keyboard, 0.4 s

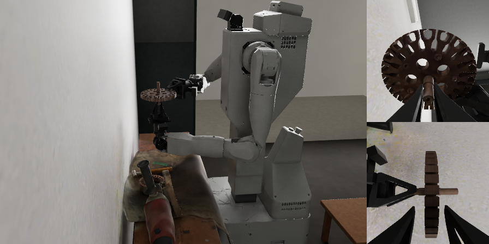R -70 474 1727, -63 1 -78, -1 -100 -1, 45. L -118 514 1674, -1 -100 -5, 97 -2 24, 17. Camera 919, 0 34 94, 100 0 0

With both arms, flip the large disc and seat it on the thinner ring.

R> d5 r8 w27 k1 q3 l11 L> s1 x17
